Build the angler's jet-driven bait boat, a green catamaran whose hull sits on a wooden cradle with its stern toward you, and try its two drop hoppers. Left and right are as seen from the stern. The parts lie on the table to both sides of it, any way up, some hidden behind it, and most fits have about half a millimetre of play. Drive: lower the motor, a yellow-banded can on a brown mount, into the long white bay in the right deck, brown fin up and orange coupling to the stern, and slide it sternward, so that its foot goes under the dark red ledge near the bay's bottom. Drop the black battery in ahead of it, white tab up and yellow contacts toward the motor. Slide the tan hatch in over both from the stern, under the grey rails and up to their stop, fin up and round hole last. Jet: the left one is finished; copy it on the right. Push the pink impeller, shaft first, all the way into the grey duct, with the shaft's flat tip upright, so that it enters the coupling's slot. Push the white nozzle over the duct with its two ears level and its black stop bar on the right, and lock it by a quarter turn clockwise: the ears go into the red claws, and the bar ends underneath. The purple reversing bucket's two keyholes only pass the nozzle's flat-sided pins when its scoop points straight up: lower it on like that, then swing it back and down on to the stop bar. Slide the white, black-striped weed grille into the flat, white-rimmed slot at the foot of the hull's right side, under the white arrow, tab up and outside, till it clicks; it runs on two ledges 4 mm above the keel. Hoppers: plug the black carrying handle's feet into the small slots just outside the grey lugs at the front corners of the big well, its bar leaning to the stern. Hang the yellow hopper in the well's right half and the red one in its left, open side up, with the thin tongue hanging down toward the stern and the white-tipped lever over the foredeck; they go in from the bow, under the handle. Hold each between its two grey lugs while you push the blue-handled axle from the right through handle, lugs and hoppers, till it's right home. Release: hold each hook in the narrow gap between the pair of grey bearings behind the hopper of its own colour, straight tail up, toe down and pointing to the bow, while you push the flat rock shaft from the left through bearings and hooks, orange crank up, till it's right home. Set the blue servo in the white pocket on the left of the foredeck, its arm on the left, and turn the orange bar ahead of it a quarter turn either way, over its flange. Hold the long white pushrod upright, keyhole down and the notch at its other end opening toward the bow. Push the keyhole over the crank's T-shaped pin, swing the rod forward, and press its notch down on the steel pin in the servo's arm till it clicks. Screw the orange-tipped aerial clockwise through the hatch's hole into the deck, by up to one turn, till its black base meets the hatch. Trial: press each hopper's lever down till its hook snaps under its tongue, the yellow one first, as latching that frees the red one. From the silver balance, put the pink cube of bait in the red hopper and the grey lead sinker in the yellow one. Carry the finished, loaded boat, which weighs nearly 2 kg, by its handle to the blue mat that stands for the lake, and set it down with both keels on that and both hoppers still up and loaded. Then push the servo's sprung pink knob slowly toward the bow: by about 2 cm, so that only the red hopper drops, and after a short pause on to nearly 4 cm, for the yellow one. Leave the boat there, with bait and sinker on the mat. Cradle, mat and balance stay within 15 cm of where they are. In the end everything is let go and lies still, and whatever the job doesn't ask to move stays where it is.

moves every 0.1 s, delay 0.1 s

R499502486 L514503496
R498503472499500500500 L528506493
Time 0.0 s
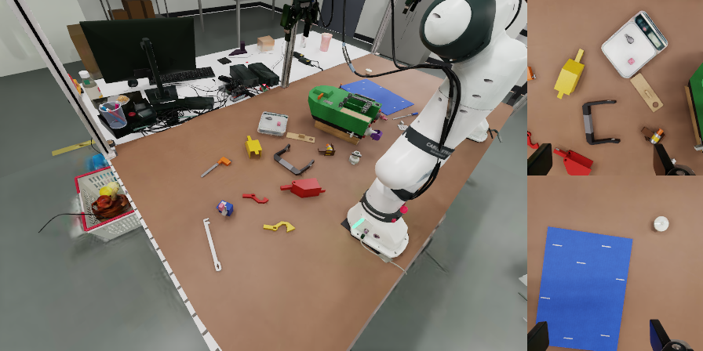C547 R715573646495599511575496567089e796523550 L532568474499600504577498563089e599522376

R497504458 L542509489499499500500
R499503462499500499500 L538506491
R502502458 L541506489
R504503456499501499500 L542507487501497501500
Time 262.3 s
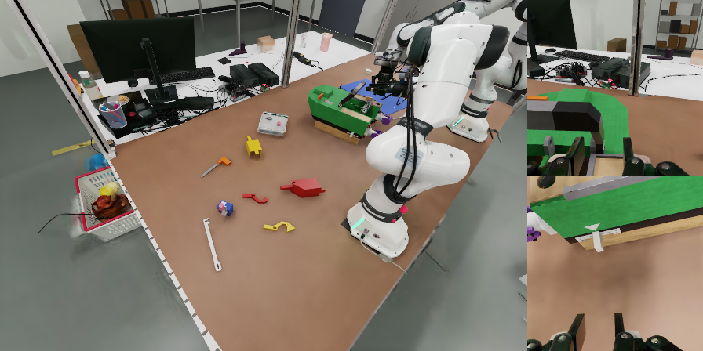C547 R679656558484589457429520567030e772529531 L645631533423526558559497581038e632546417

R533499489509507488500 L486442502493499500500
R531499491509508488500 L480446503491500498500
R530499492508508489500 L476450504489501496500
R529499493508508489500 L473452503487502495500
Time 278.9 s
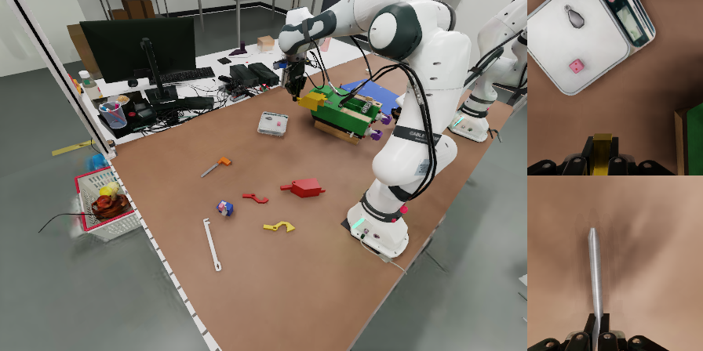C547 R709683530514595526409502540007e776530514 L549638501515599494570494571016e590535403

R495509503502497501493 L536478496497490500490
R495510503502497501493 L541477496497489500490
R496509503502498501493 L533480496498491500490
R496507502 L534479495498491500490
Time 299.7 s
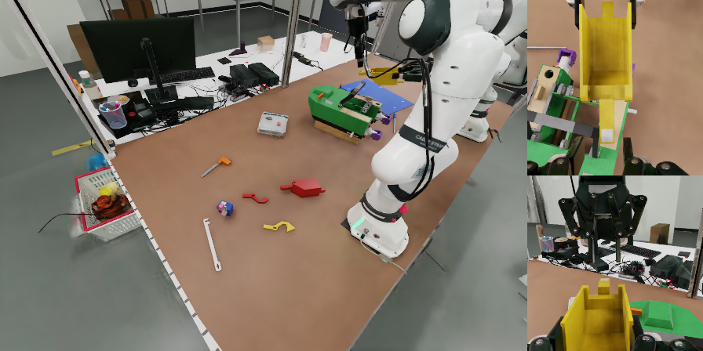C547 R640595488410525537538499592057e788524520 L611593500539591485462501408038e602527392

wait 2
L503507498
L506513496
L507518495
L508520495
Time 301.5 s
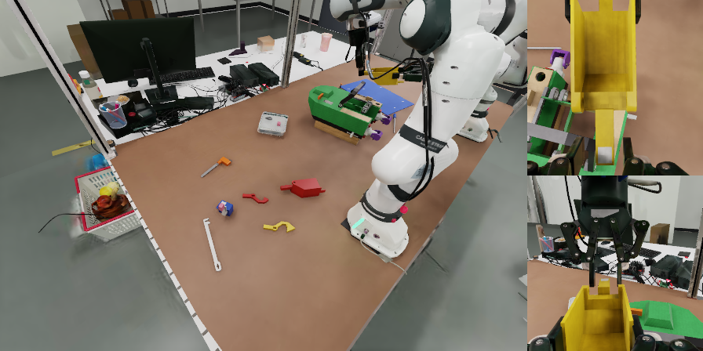C547 R640595488410525537538499592057e788524521 L615602498539590483461500408038e603526391

L500502497
L499501498
hold
hold
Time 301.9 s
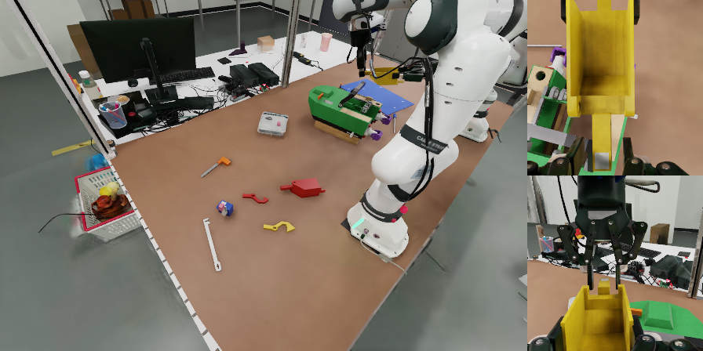C547 R640594488410525537538499592057e788524521 L615602498538591485462501408038e604525389

L499501501
hold
hold
hold
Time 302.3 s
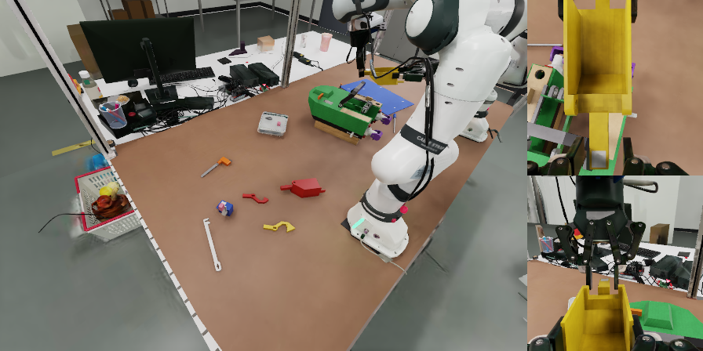C547 R640594488411525537538499592057e788524521 L615602497538591485462501407038e604525389

hold
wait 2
L500500502500500499462
L500500502500500499462
L500500502500500499464
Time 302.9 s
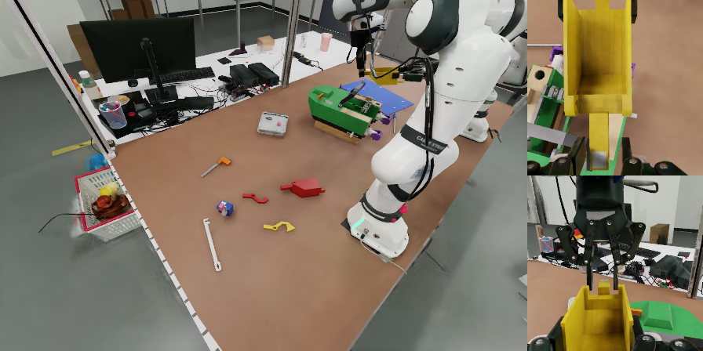C547 R640594488411525537538499592057e788524521 L615602497538591485462501408031e604525389

L500500502500500499474
L499500501499500500483
L499500500499500500484
L499500500499500500484
R500500500500500500519
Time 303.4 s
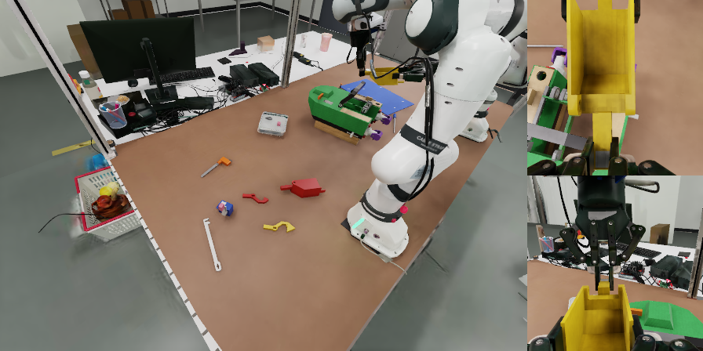C547 R640595488410525537538499592057e788524521 L615602498539591485462501408016e604525389

R500499500500500500519
R512496495500500500519
R524493489500500500513
R534492484500500498500 L499497499
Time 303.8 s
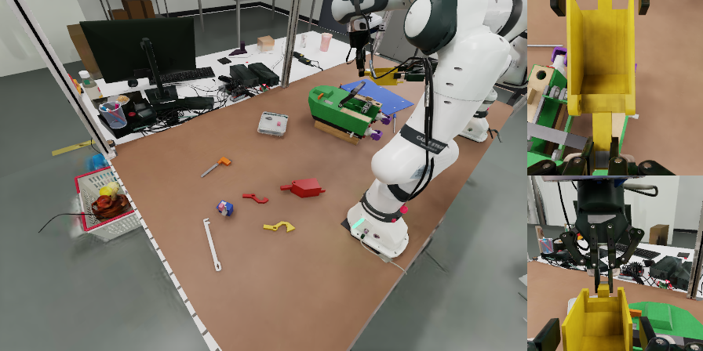C547 R641593488410524537538500592074e789524521 L615603498539591485462501407016e604526389

R540493483500499496500 L500497499
R535500496500499488500 L500497498
R528507510500498481500 L500498498
R519512524500497478460 L498486505
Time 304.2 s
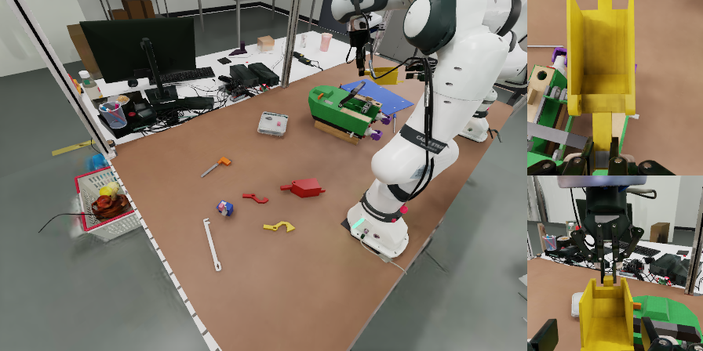C547 R650591484411528537538498592076e794522526 L615602498539591485462501408016e604526390

R513516529500495478460 L495474512501500501490
R509518531499494479460 L493464519
R507521534498494479470 L491461525502500504490
R507523535498494480480 L490462530503500505490
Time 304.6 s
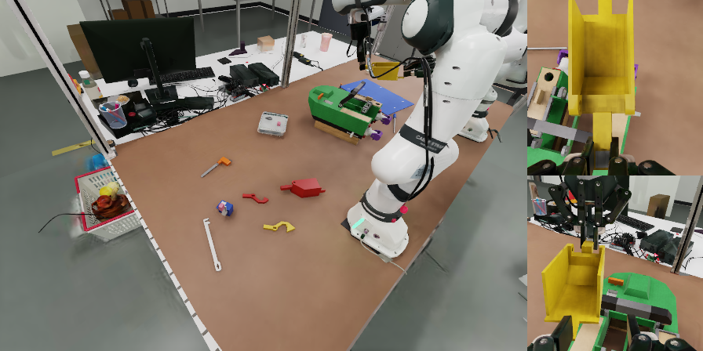C547 R654594493418544536535490593047e798521533 L613595501538591486461502408016e603526391

R506524535498494480491 L492463532503500505490
R505524536498493481500 L494472531503500505490
R504523536497492481500 L496479529502500505490
R503522537497492482500 L497485527502501505490
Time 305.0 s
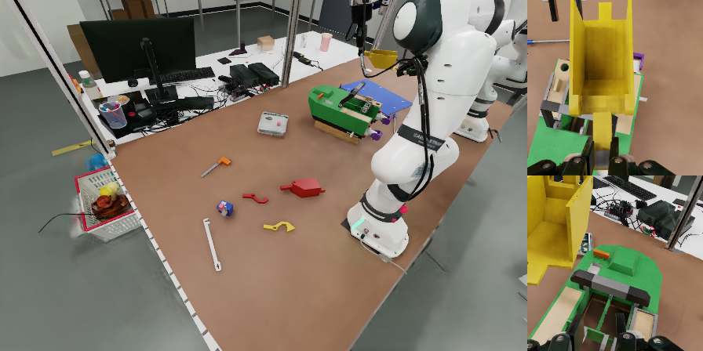C547 R656601506427560533529483594033e800521539 L610584508534594489459504409016e602529396

R503521538497492483500 L498487526502501504490
R502520538496492484500 L498487525503500504490
R501520538496492484500 L498487525503500504490
R499513526497494489500 L499490519502500503490
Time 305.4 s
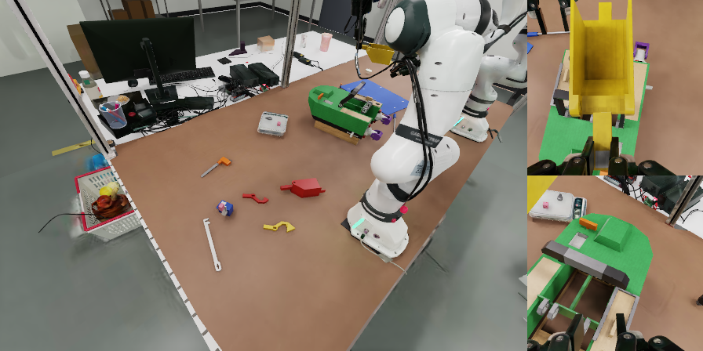C547 R657608519438573529521480596033e800521543 L607580514529595491457505410016e601532402

R498512526497494490500 L499492520502500504490
R498514527496493489500 L499493522503500505490
R498517533496492487500 L498493525504501505490
R495511525496494491500e492500494 L500494521503500504490
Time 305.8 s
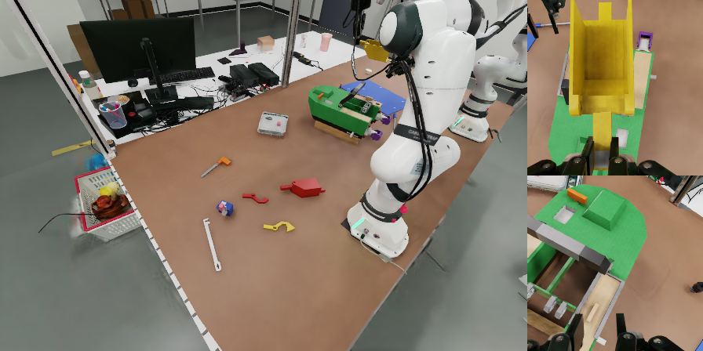C547 R659613528446581525515479597033e800521544 L606578517526596493456505410016e600534406

R493511527497494492500e489500490 L500494521503500504490
R491513529497494491500 L498494522504501504490
R490517537498493489500 L497493525504501505490
R487511532499495493500 L499494520503501504490
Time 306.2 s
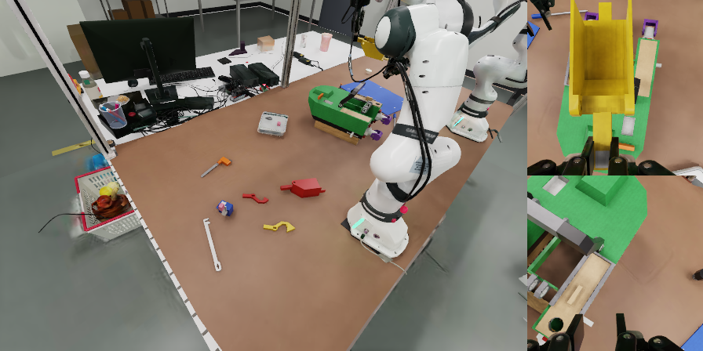C547 R662619538458589517505483598033e799522545 L604576523521598496455506411016e600538411

R486510535500495493500 L497499528505502506490
R487510536500495492500 L494503536507503509490
R488513541499494489500 L491506544509504511490
R486507534501496492500 L494505538508504508490
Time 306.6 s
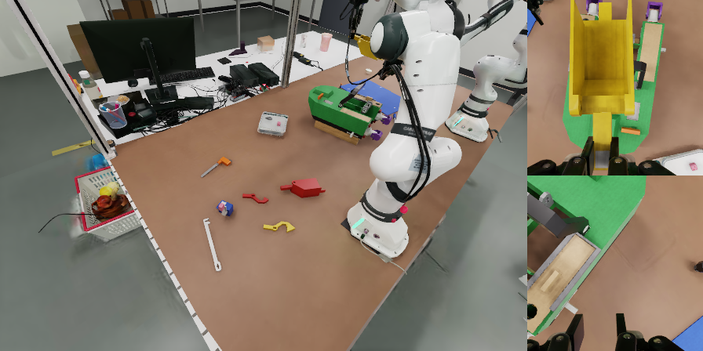C547 R664625547467594511498487599033e795522543 L601576529514599499453506412016e601542416

R484504530502496494500 L494513540509505509490
R484503525502496495500 L492520542510506510490
R485503525502496495500 L491525543511507512490
R486503529502497495500 L494534537510507512490
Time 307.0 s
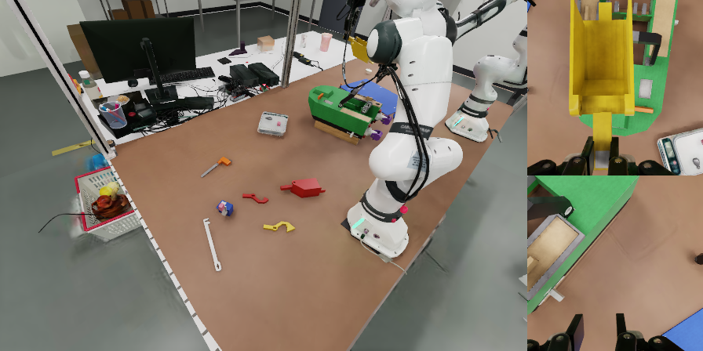C547 R664629555476597507492490599033e790523538 L599580539505600505450507414016e602546420

R487504532502497495500 L496540530509507512490
R487504532502497495500 L497542522507506511490
R489508538501496492500 L498544513506506510490
R491513543500494490500 L499543506505505509490
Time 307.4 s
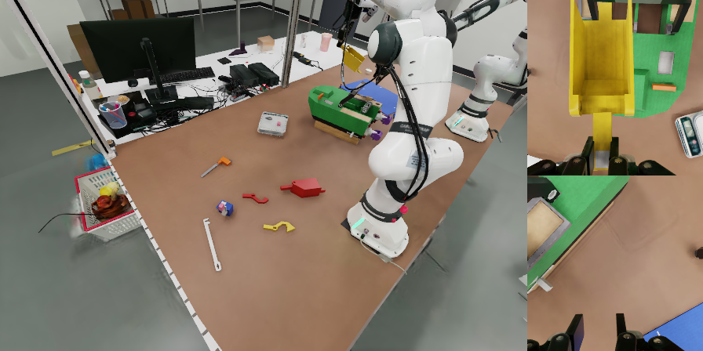C547 R665633561483598504487493599033e784524533 L597593549495599513446508417016e603547421

R492516547499493488500 L500542501505505508490
R496521546498491490500 L502542496504504507490
R500524543497489492500 L504543492503503505490
R501523535497490495500 L505537490503502504490
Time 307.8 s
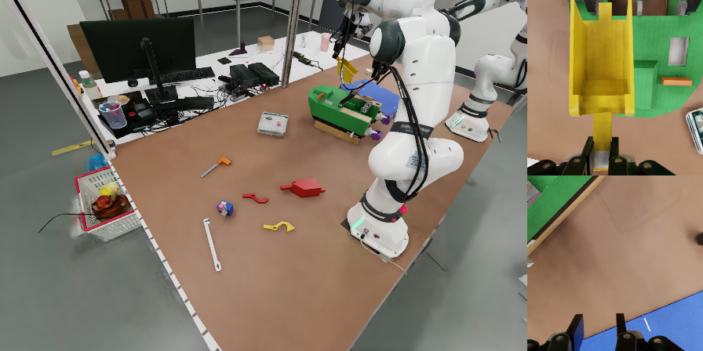C547 R669638572495600499480500598033e775528529 L597607552490598516442507419016e604545420

R509522526495487500500 L506532489503501503490
R515520519492485504500 L506528488503500502490
R514515513493487506500 L506520488503499502490
R521514509492486508500 L504510490503499502490
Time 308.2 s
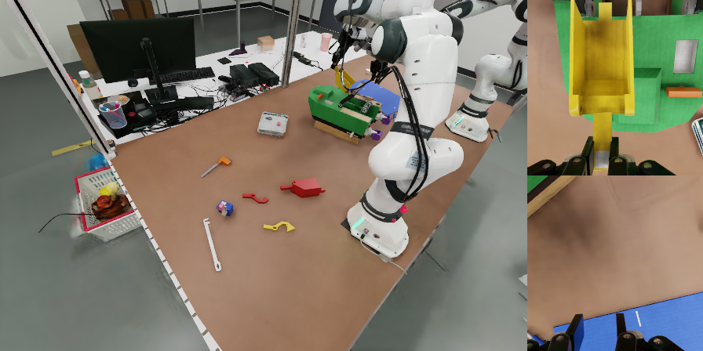C547 R676646579500600492467508594033e771530531 L598619551489598516440506420016e604544419

R525512504491485511500 L503502492503499502490
R520508501491487512500 L502497494503499502490
R524507499491487513500 L502495495503499502490
R526507497491486514500 L502496495503500502490
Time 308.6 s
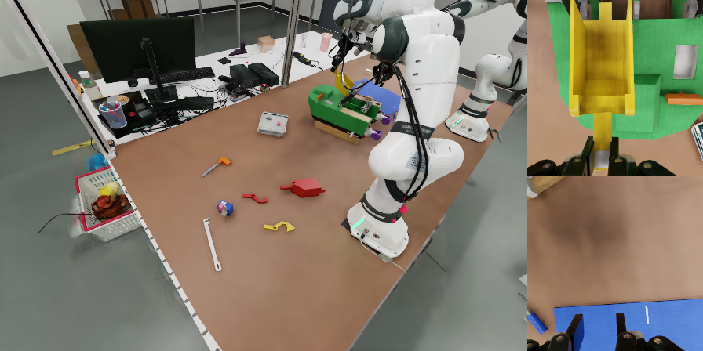C547 R686651579499598482453516587033e775528535 L599621550489598516440506420016e604543418

R521505498493489513500 L502497496503500501490
R524507496492488515500 L502499494
R526507495492487516500 L502501494
R521506497494490514500 L501503496
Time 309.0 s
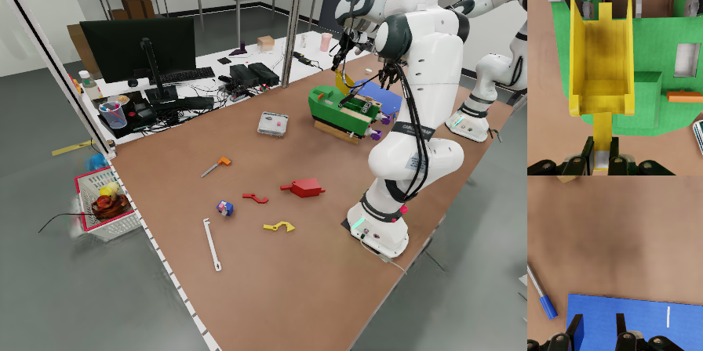C547 R696655576495595471439520577033e782525539 L599619550488597519440508420016e605542416

R523507497494490515500 L501503498
R524508496493488516500 L500502500
R519506499495491515500
R521508499495490516500 L500500502
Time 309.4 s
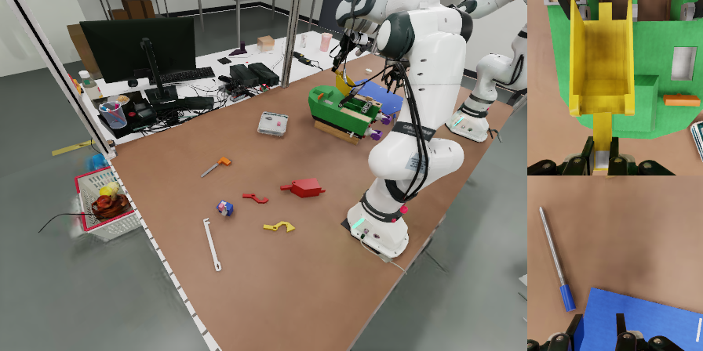C547 R706659572490591460427521565033e788524543 L599620548487597518441507420016e605541415

R523509497494489517500 L500499502
R517507500496492515500 L500499502
R516509499496492515500 L500499502
R513509499496493514500 L500500502
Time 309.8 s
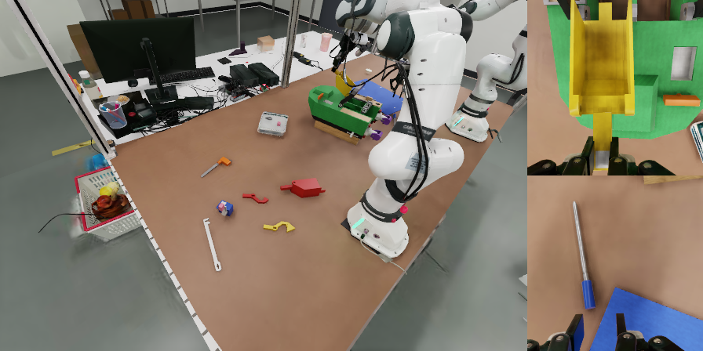C547 R714662568486586451418517554033e791523545 L599620548487597518441507420016e605541415

R511509499496493514500 L500499502
R507506504498496511500 L500499502
R503507506499497509500 L500500502
R499508508500497508500 L500500502
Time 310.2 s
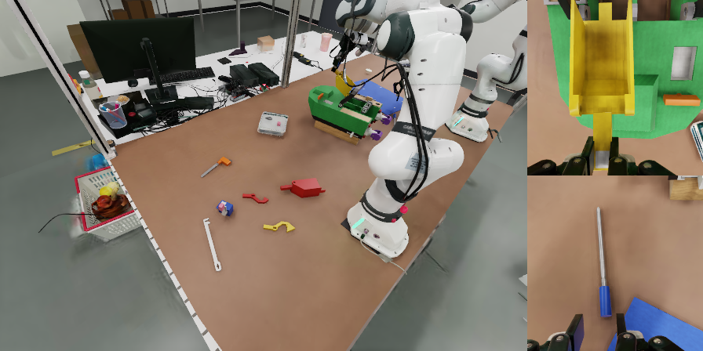C547 R719665563482581444411511545033e792523546 L599620548487597519441507420016e605541415

R497509508500498508500
R498511510500498507500
R498511512501499506500
R498512513501499505500
